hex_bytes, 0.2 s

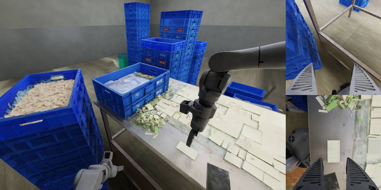R 254 518 377, 1 100 1, 68 -2 73, 75. L -204 843 392, 0 86 51, 100 1 -2, 119. Base. Camera 624, 0 54 84, 100 0 0

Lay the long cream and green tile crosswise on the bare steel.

80F7FE7F28008008005DC800800800800800800023800800800
